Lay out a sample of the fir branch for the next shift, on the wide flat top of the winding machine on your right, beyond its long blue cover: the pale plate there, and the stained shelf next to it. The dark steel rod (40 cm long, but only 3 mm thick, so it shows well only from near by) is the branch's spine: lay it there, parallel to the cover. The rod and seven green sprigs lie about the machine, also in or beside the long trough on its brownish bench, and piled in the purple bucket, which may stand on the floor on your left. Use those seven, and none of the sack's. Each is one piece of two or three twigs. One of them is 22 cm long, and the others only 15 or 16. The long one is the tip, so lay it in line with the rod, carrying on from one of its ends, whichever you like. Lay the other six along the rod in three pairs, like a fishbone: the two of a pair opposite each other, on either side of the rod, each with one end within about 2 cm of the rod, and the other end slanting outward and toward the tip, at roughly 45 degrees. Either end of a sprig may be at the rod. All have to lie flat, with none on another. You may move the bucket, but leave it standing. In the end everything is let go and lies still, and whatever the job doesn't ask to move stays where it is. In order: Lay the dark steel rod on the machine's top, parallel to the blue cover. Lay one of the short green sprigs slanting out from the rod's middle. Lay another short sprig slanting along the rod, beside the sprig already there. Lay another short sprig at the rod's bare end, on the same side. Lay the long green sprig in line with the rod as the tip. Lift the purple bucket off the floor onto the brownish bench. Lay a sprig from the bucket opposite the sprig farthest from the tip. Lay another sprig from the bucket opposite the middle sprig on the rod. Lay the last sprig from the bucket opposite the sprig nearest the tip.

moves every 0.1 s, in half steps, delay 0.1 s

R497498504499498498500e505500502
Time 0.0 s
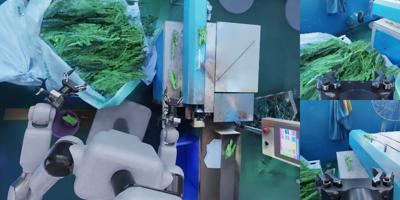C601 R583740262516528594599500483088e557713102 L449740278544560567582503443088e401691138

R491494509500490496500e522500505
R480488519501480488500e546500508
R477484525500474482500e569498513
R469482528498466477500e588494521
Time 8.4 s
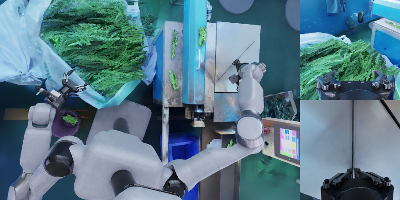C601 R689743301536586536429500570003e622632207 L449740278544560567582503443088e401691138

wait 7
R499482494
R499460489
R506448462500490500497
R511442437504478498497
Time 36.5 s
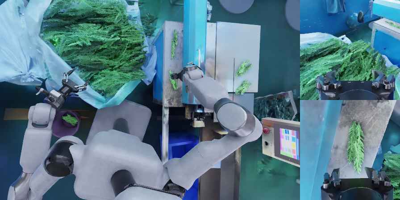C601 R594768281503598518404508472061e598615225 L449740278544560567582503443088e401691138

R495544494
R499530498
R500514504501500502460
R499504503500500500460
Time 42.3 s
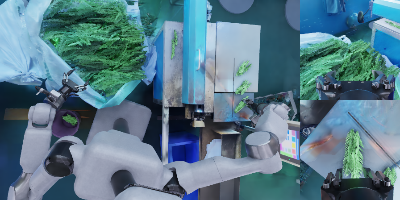C601 R710743234525596512428510569046e623618196 L449740278544560567582503443088e401691138

hold
hold
R500476500
R500452500
R484442517
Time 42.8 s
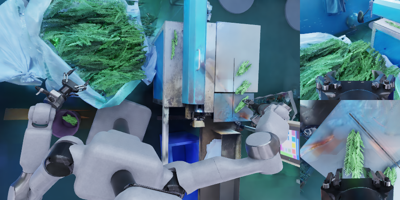C601 R711738233525596512428510569046e622615196 L449740278544560567582503443088e401691138

R463446529502498499500
R425460557503494501500
R401474571504490500500e440440536
R382490582504486500500e436446542
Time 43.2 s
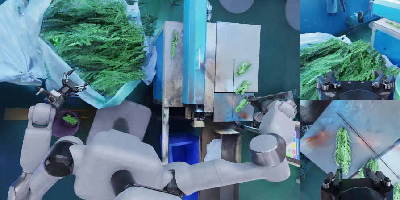C601 R701729242525596514427510567046e616606197 L449740278544560567582503443088e401691138

R383500575502486499500
R380504579504484498500
R380502583504482498500
R379504581504480500500
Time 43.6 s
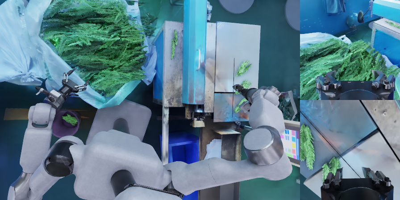C601 R679728260526595520420510559046e605597205 L449740278544560567582503443088e401691138

R384504581506480499500
R383502580505480497500
R382502582505480497500
R382502582506480499500e481490507
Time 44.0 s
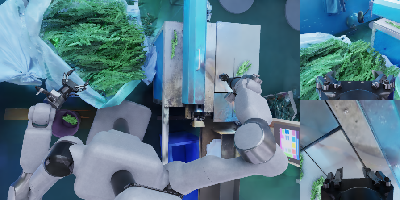C601 R655728277524593527412509547046e595593210 L449740278544560567582503443088e401691138

R386502580506478499500e492496502
R383504584509478500500
R384508586508480498500
R385524579504482500500e494522528
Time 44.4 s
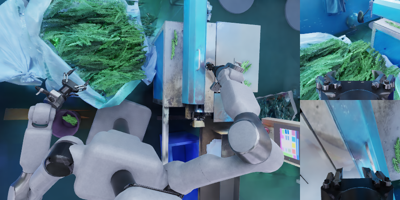C601 R632728295521591536406508534046e591593214 L449740278544560567582503443088e401691138

R388532580504480500500e507534528
R390540581507482501500
R393546581506484499500
R400554573504486500500e501562547
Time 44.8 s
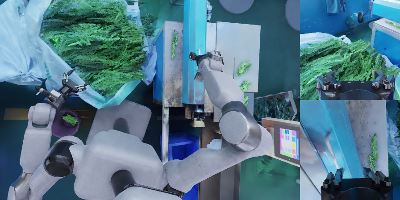C601 R610735312517589542403508522046e589599221 L449740278544560567582503443088e401691138

R408558572504488500500e514572542
R429548555504494503500
R446536540503494501500
R477516522e511528508
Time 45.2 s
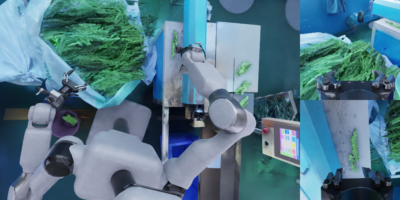C601 R593746324513588545401507515046e588611230 L449740278544560567582503443088e401691138

R495506507e519516497
hold
hold
hold
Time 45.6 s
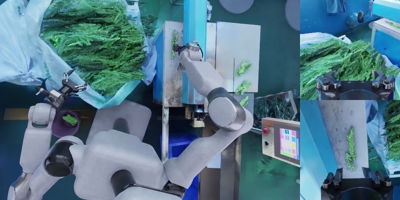C601 R591747326513588546401507514046e589614231 L449740278544560567582503443088e401691138

hold
R501526493499500498494
R505550487501500497494
R506588477502498495500e528562511
R510610471503498492500e533584513
R503610474500500496500
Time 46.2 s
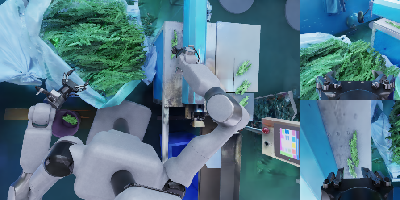C601 R593759324516586548402511513041e591622233 L449740278544560567582503443088e401691138

R501590488
R504556505
R506538504e521546497
R503516505502500499484e522528491
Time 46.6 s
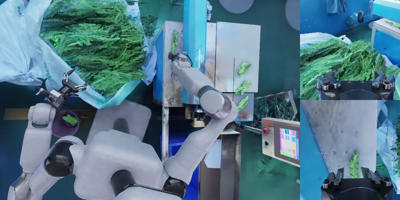C601 R593775321517586547402513513041e593635236 L449740278544560567582503443088e401691138

R501506502503500501484
R499498503502500499489
hold
hold
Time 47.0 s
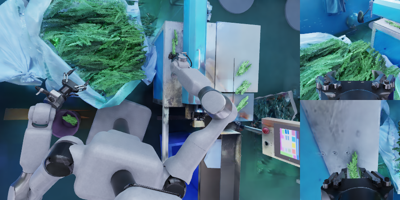C601 R594776322518586548402513513026e595638235 L449740278544560567582503443088e401691138

R497500499
R497500499
R497504499500500500483
R498508501500500500483
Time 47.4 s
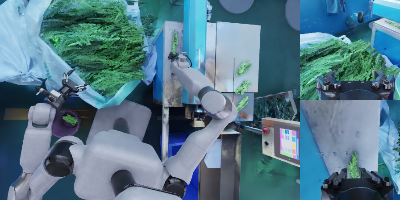C601 R594777322518586548402513513024e595638235 L449740278544560567582503443088e401691138

R500506500500500500478
R503502501500500500477e511508495
R502502499500500500477e511506495
hold
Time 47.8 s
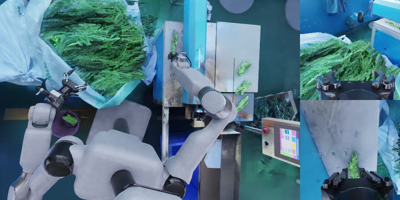C601 R593777322518586548402513513023e596639235 L449740278544560567582503443088e401691138

hold
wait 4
R502480499
R502458499
R499416503
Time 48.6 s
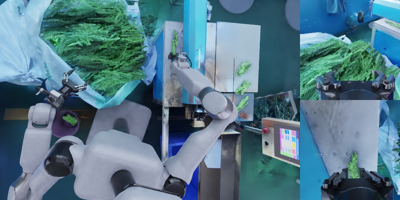C601 R594774321518586548402513513023e598635233 L449740278544560567582503443088e401691138

R497388504e524424464
R501368506504496498490e526416454
R505364506504496498490
R527374505503496496490
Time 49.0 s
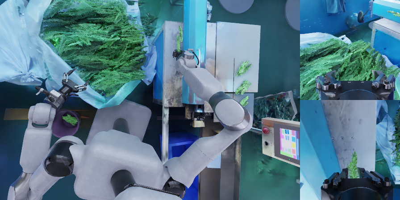C601 R595754321519586548402514513023e601623227 L449740278544560567582503443088e401691138

R547384506505496496490
R578410504504496494490
R597430506502496495490
R621456505505498496490
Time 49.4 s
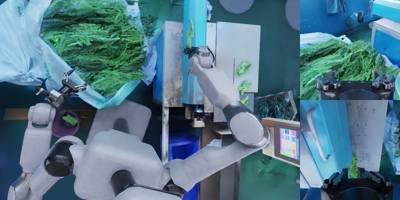C601 R607734322520584550402517509023e605611217 L449740278544560567582503443088e401691138

R636470509506498495490
R640486505504498494490
R640490509504498494490
R639494507504500494490
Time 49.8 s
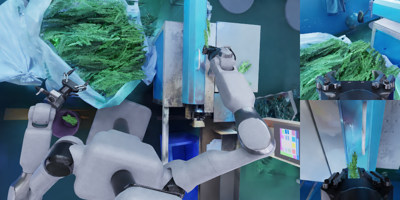C601 R633729323521582553402520507023e611612212 L449740278544560567582503443088e401691138

R641494506504500494490
R642494508504498494490
R647494508504498494490
R644500507504500494490
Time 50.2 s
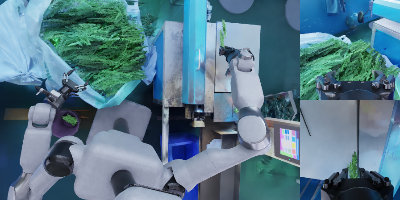C601 R660730324522581554403523505023e615621212 L449740278544560567582503443088e401691138

R642504508504500494490
R613516507505500496490
R590524507505502496490
R545532509
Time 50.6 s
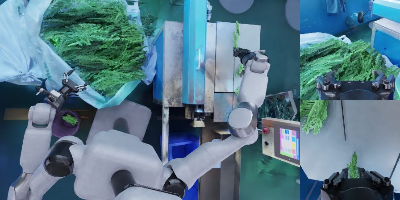C601 R685734324524580556403525505023e616636216 L449740278544560567582503443088e401691138

R517534507
R500520504
R497510499
R499500498
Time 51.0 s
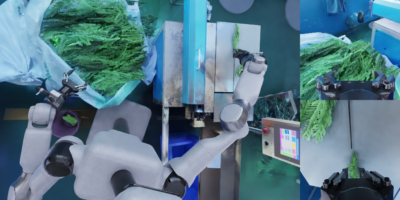C601 R688741324525579556404526505023e616646218 L449740278544560567582503443088e401691138

R498498496
R497496499
R498496501
R498496501
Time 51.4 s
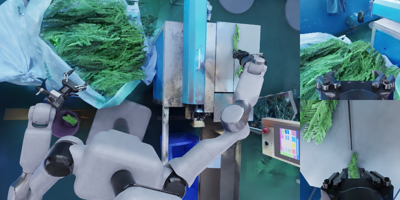C601 R689741323525579556404526505022e616645218 L449740278544560567582503443088e401691138

R498496501
R499496503
hold
hold
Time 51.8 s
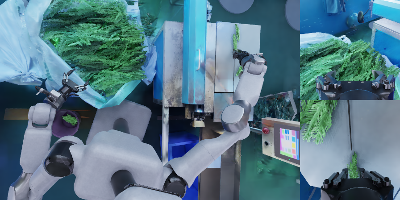C601 R688741323525579556404526505022e616645218 L449740278544560567582503443088e401691138

hold
R502498508
R505498515500502500490
R505498511
R502498504
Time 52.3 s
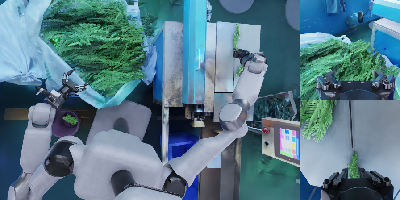C601 R689740325525579556404526506022e616647219 L449740278544560567582503443088e401691138

hold
hold
R502500499500500500515
R502498499500500500515
R502498499500500500513
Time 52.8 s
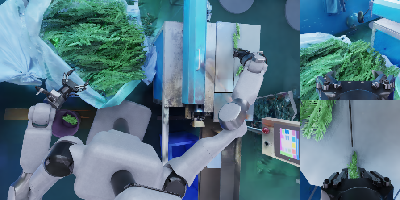C601 R689740325525579556404526506028e615647219 L449740278544560567582503443088e401691138

hold
hold
hold
hold
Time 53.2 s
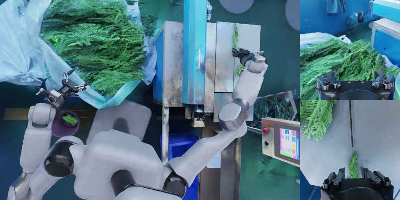C601 R689740325525579556404526506037e615647219 L449740278544560567582503443088e401691137

hold
R500476500 L486508480498500501472
R500454500 L473518460497500504472
R484436486499502503540 L448534425493498508481
R466436463498504505540 L435544403490496512495e515386435
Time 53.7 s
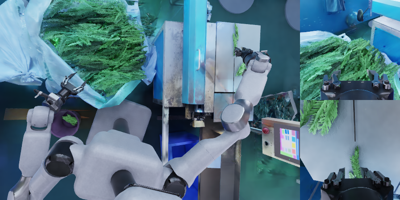C601 R689733325525579556404526506042e616641217 L446742273544561566582503443063e403685133

R436442433495514516531 L423552388486496516500e514368442
R412452412493520526512 L421554380481496516500
R399462407492522533500 L420554381482496518500
R400470404492526538500 L420552381483494520500e520386477
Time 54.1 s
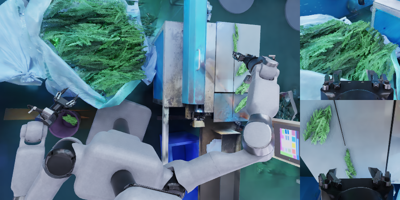C601 R678721310522584550403515518078e620619203 L432751251536570561583507444061e408663122

R402470405494528538500 L426556380480494519500e506390490
R406470404496528538500e498436414 L432564375477494520500
R406470404498526537500e491438413 L438570383479494521500
R409470400498524537500 L446576386478494520500e504456503
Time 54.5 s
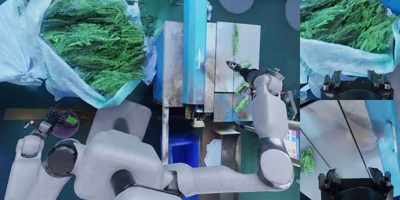C601 R658713288507590544410486541079e622605181 L415765225520584551583513446061e412644118

R410472404501520533500 L454584389478492520500e487470511
R412470407502518528500e485462396 L462590387478494520500
R426476427503510519500e475460426 L476600392477492518500
R449484445503506510500 L481606398480490519500e479532508
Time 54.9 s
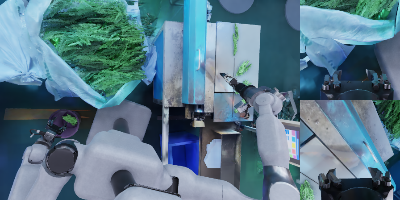C601 R644707272495589545420469552079e620598164 L407780206506591540583518447061e412642119

R471494472 L493610408482492518500e469548515
R487500491e484480508 L501616406478494515500
Re482476522 L511622417482492513500
R501504497 L516624423483492515500e495598512
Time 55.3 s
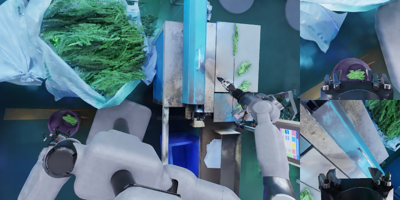C601 R639705267493588547422466553079e617594158 L404803188491596528583522449061e409653120

R498506496 L524628426485492514500e492604520
Re487484520 L530630434486496512500
Re481478525 L529626437487496509500
L526620440490494507500e518600527
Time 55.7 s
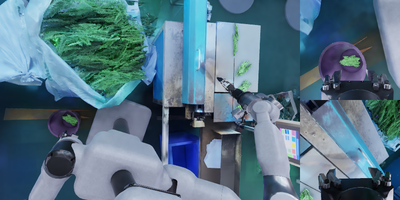C601 R639706267493588546422466553079e615591161 L408831172480597516583526451061e411675123

L519592453494496505500e500572531
L516566465
Re484484521 L507534483
Re486484520 L501512493e495508507
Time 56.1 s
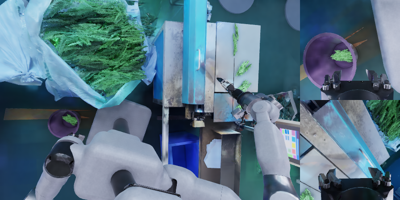C601 R638706267493588546422466553079e614590162 L411844165477596513584526452061e413686126

Le491500504
hold
hold
hold
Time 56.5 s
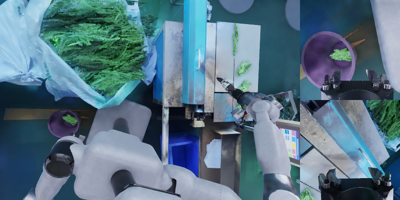C601 R639706266493588546422466553079e613589164 L411845165477596513584526452061e412687127

hold
hold
hold
hold
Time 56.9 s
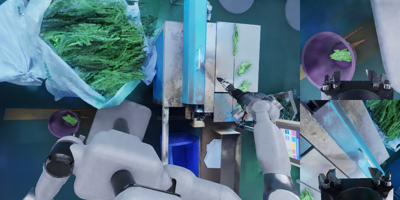C601 R639706267493588546422466553079e612589164 L411845165477596513584526452061e412688128

L495520503500500500495
L490542503499500498495
L481574503e489558546
L472596502e491576560
L468612507499504498500
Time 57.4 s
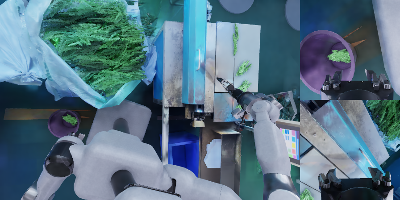C601 R638706267493588546422466553079e612589164 L408856166478597513584526452057e412696133

L469620504
L468608502
L477594502
L487570500
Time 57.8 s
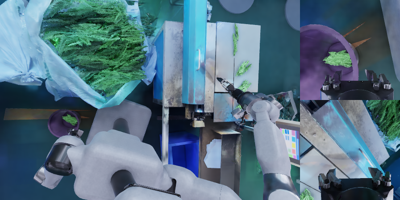C601 R638706267493588546422466553079e612589164 L402880169479597514584525451056e417715149

L490550498
L496526493496500500460e510524533
L501508493497500499460e498506514
L501500497500500500460
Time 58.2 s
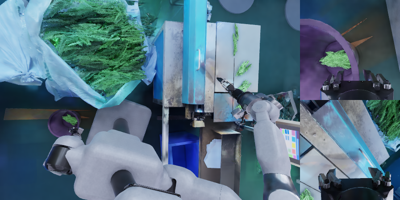C601 R638706267493588546422466553079e612589164 L401886169479597513584524451036e421722157

L498500496500500500474
L500500496498500501484
L500500496498500501484
L500500496500500500484
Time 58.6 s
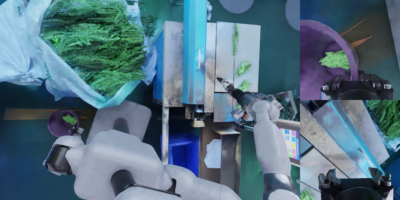C601 R638706267493588546422466553079e612589164 L401886169479597513584525451017e421722157

hold
hold
hold
hold
L498486501502500504490
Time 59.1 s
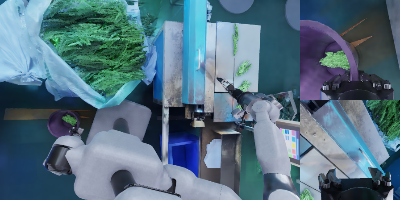C601 R638706267493588546422466553079e612589164 L401886169479597513584525451017e421722157

L495474503504500509490
L493466504504500509490
L493464508505500506490
L490464512
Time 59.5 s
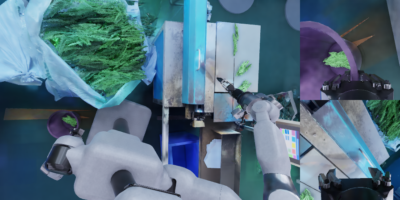C601 R638706267493588546422466553079e612589164 L401881168475596515583529452017e419718152

L482464513
L485476510e470480497
L489490510e479492508
L495498507
